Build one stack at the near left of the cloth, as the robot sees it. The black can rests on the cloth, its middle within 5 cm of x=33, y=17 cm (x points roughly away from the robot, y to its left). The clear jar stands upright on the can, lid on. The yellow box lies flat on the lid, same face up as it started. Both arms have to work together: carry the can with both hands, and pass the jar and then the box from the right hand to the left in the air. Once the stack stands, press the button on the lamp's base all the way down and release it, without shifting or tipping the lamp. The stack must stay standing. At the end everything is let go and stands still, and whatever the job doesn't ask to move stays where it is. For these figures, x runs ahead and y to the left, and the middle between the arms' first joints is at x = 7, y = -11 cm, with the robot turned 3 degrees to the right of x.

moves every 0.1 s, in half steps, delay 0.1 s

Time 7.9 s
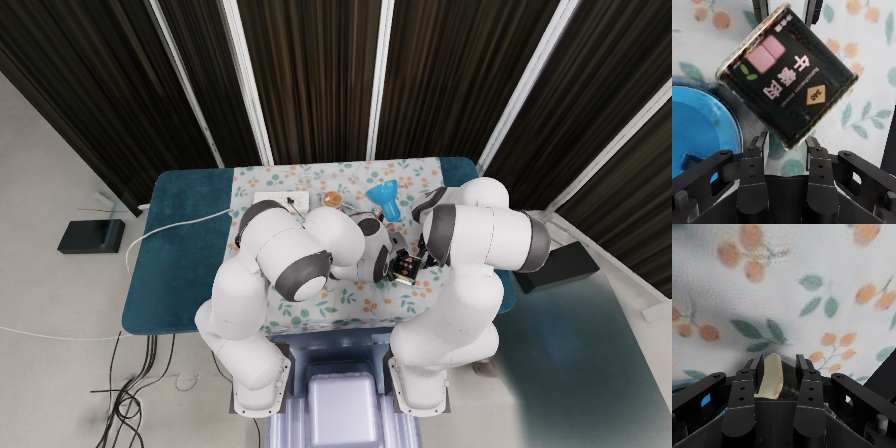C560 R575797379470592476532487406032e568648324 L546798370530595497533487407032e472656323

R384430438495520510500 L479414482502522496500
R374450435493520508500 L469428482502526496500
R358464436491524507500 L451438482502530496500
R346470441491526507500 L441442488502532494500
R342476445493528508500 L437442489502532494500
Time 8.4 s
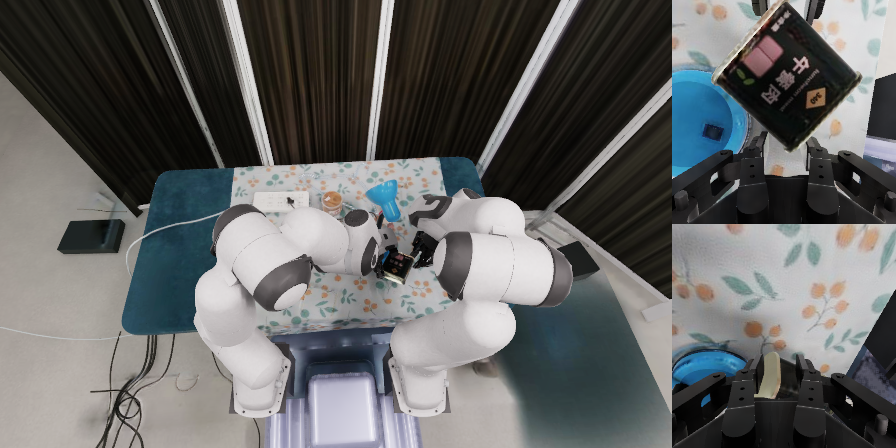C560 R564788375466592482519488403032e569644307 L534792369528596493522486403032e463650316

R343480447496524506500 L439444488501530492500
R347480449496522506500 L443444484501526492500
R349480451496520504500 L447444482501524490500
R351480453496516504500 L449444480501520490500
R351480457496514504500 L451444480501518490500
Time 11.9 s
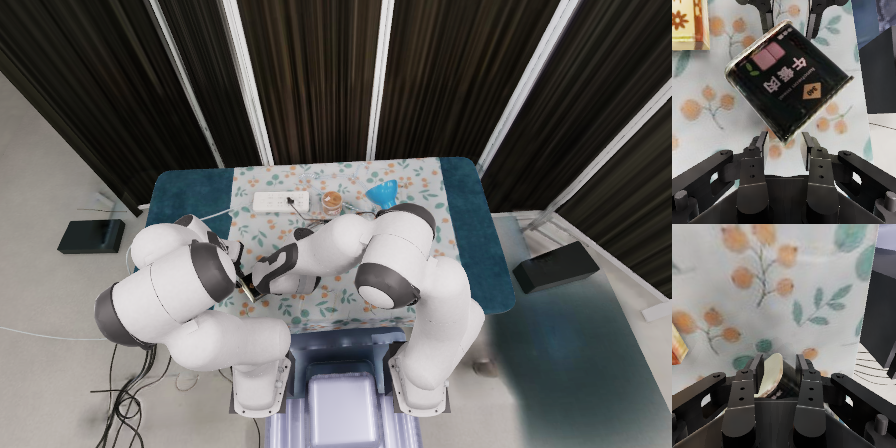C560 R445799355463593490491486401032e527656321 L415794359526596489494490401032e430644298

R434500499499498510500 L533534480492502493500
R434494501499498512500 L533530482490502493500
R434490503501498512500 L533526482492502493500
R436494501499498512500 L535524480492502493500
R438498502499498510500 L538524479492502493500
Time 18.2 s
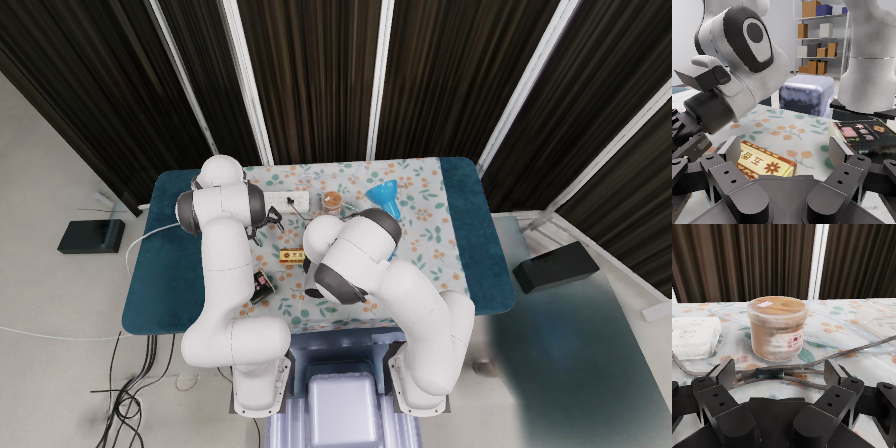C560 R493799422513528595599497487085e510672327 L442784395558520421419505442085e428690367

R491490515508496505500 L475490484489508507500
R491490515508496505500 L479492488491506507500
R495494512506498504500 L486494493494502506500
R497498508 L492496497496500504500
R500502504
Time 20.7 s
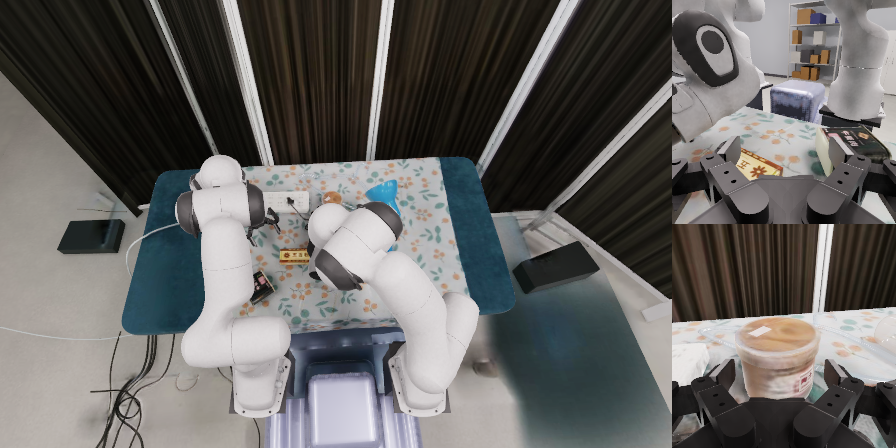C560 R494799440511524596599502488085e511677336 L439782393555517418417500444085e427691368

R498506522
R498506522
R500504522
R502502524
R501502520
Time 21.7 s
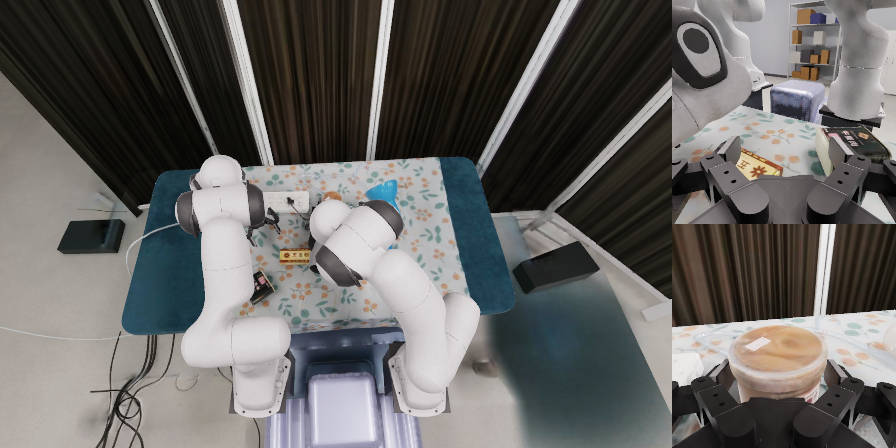C560 R495799445511524596599502488085e512678338 L439782393555517418417500444085e427691368

R500502504
R500500502
hold
hold
R496500496
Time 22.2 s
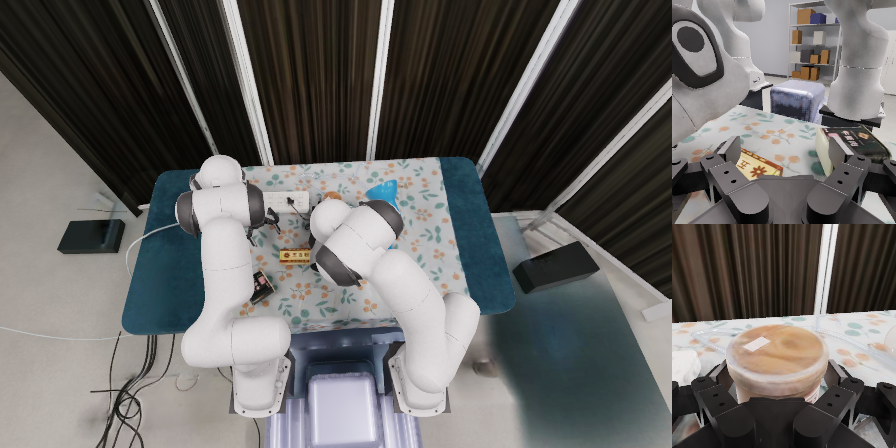C560 R495799446511525596599500489085e512678338 L439782393555517418417500444085e427691368

R496500498
hold
hold
hold
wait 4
R502500498500500502470
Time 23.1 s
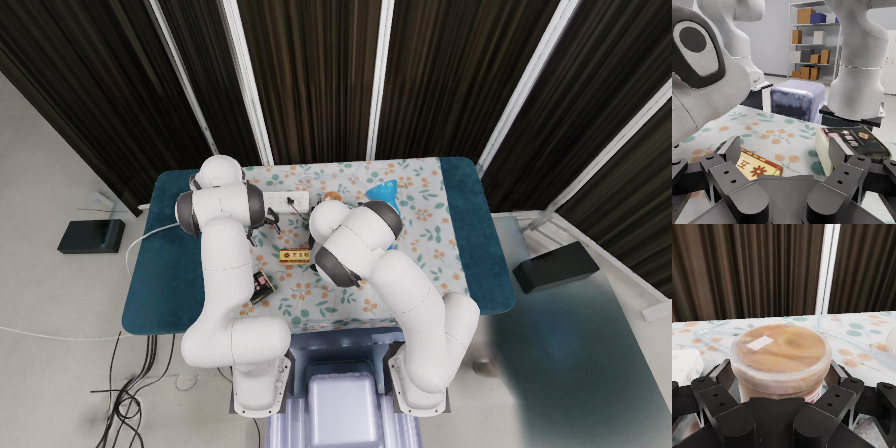C560 R494799446511525596599500489085e511679338 L439782393555517418417500444085e427691368

R502500498500500502470
R502500498500500502473
R502500498500500502480
R502500498500500502480
R502500498500500502480
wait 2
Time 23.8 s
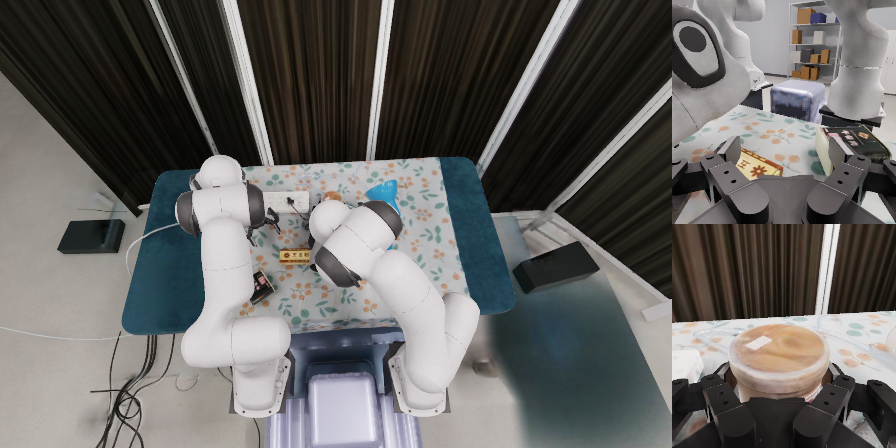C560 R494799446511525596599500489075e512678338 L439782393555518418417500444085e427691368

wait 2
R500480498
R498458496
R489420481500496500490
R480382467500492500490
R468384442500486498490
R462398419498480496490
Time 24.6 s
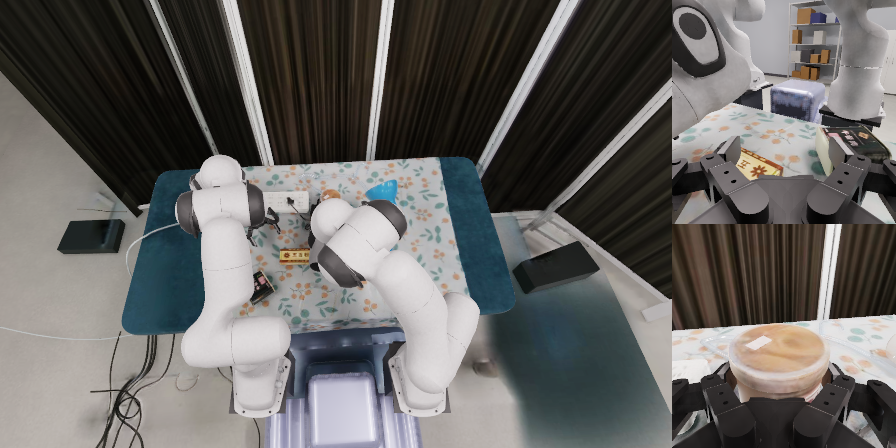C560 R492791444508525597600502492075e514673335 L439782393555518418417500444085e427691368

R461424407498476496490
R461446399498474496490
R459456399500474496490
R459458405502474496490
R459456407506474498490
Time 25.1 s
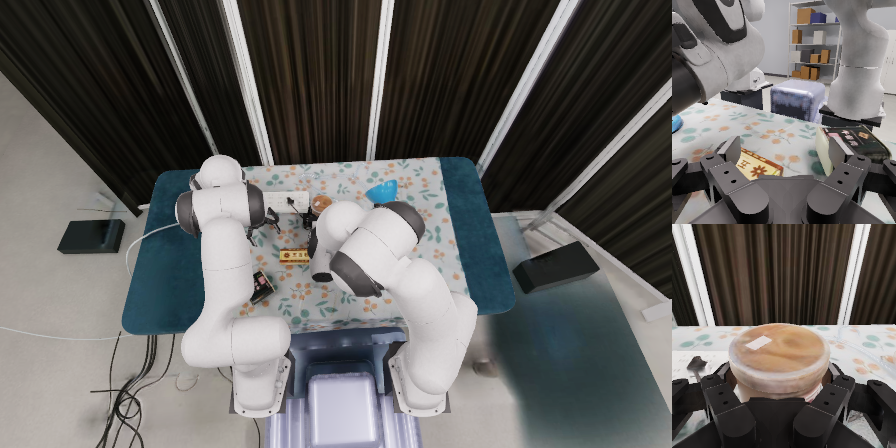C560 R484785430494528596600501506075e520663327 L439782393555518418417500444085e427691368

R456452409506474500490
R458452411506474500490
R456450411508474501490
R454448411508474501490
R452450412508474503490
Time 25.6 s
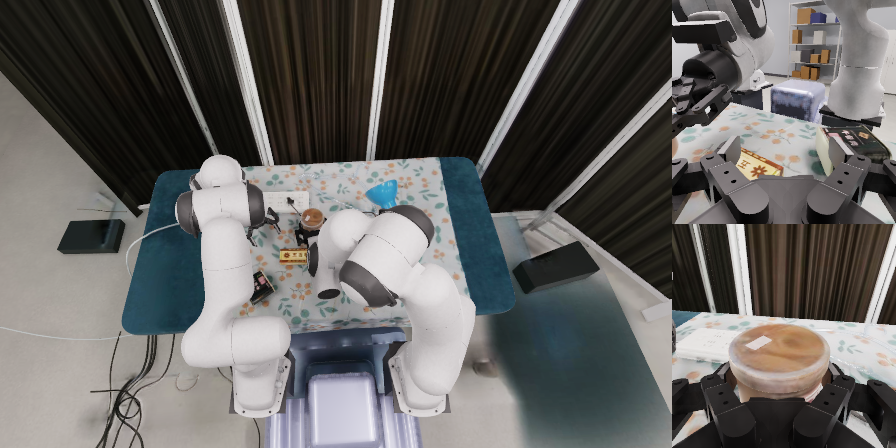C560 R475783412477529593597500524075e524658320 L439782393555518418417500444085e427691368

R448452414508474503490
R446452416508474503490
R444454420508476503490
R437456425508476503490
R431456431508476503490
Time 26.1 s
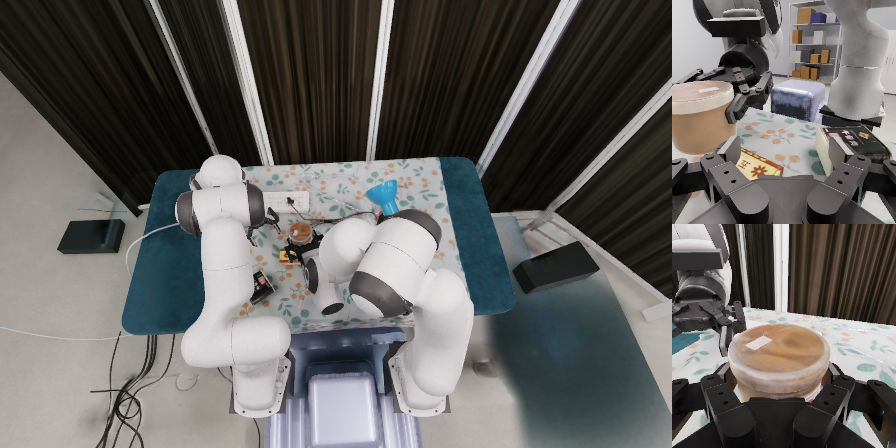C560 R464780396462529588592501539075e527654315 L439782393555518418417500444085e427691368

R432458441508478503490
R449462458508484501490
R454466469508486501490
R458468477508488501490
R459468479508490501490
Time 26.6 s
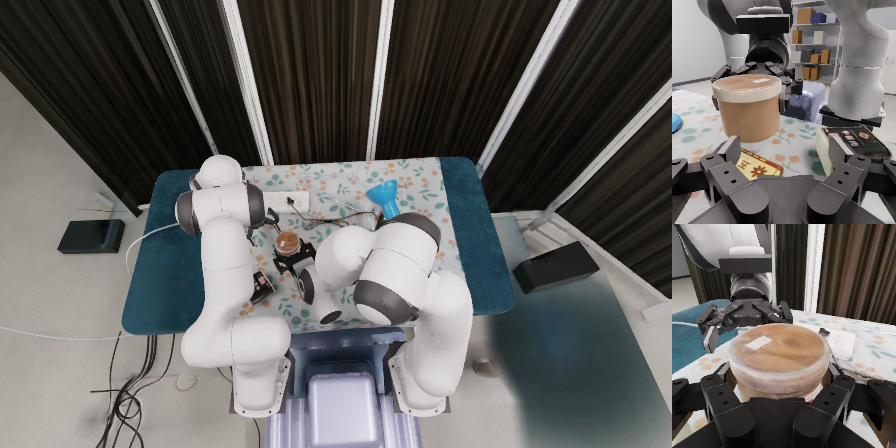C560 R455779388453528584587502549075e527654313 L439782393555517418417500444085e427691368

R459468483508492501490
R461468485508492501490
R465470489508492499490
R467472492508494499490
R468474494506494498490
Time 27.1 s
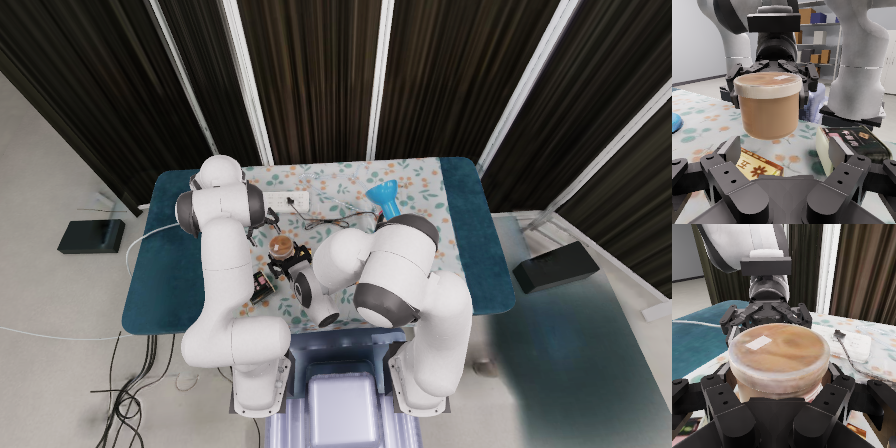C560 R450778384449527581585503553075e527654312 L439782393555517418417500444085e427691368

R468476494506494498490
R470476494506494496490
R476478496506496496490
R480480499506496496490
R484480501506498496490
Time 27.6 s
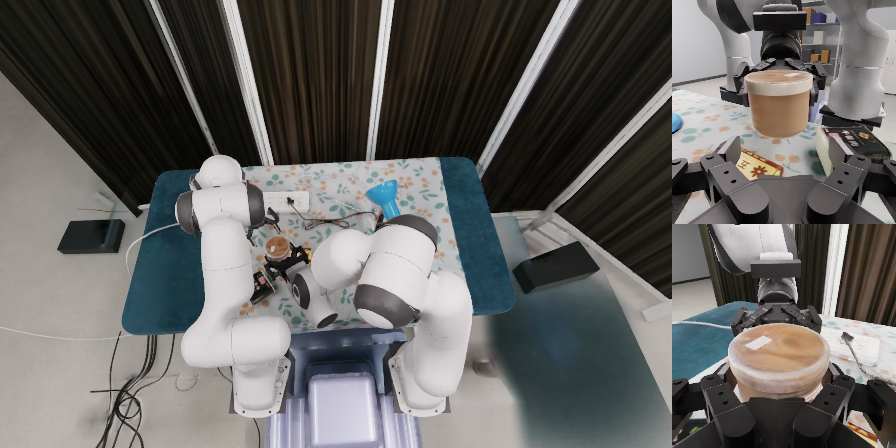C560 R448777383447527580584503555075e527654312 L439782393555518418417500444085e427691368

R484480503506498496490
R486480503506498496490
R486480503506498496490
R488482501
R492486499
R498492500
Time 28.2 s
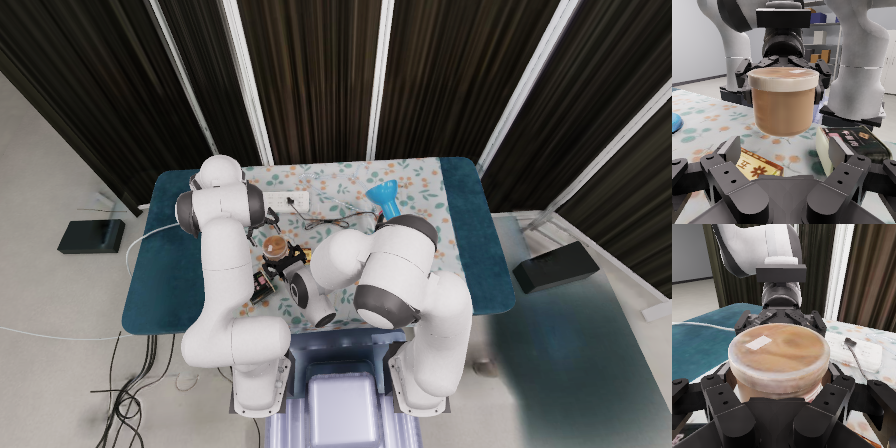C560 R446775383446526580583500556075e527654311 L439782393555517418417500444085e427691368

R502494498
R504498498
R504500498
R506500500
R506500500
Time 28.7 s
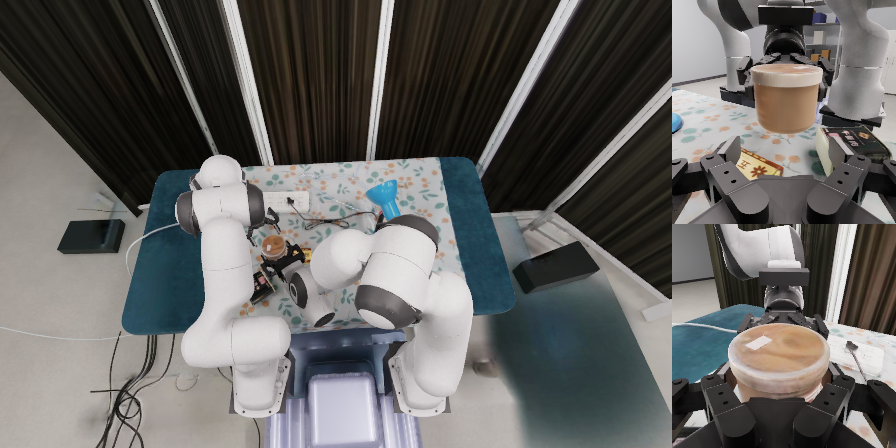C560 R445774383446525580583500556075e527653311 L439782393555517418417500444085e427691368

R504500498
R504500498
hold
hold
hold
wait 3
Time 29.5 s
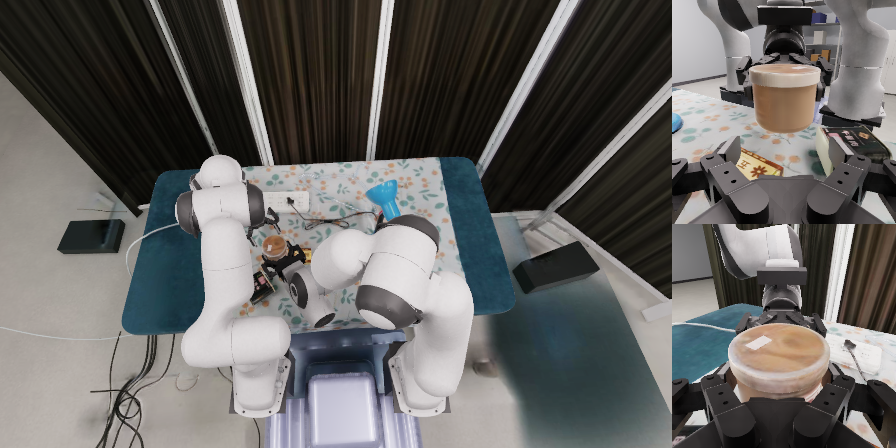C560 R446774383446526580583500555075e527653311 L439782393555518418417500444085e427690367

L509500487
L518500475
L529498458
L534496450
L534494448
L527492458
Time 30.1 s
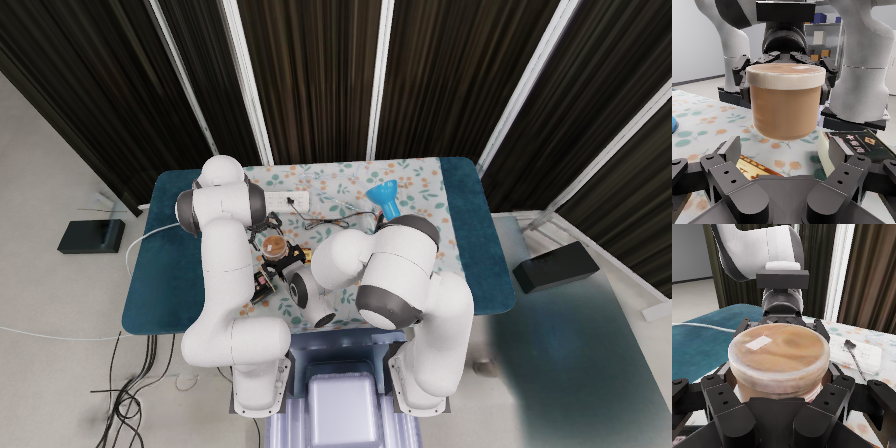C560 R446774383446526580583500555075e527653311 L443783387555517418417499444085e429687366

L523490464
L518490471
L516492475
L516492479
L513494481
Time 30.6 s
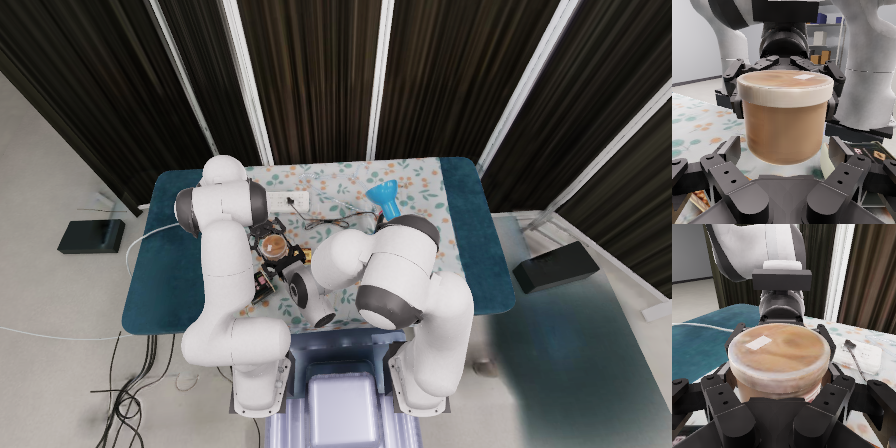C560 R446774383446526580583500555075e527653311 L446782382555517418417499444085e431682363

L513494483
L513494483
L513494487
L509496491
L506498496
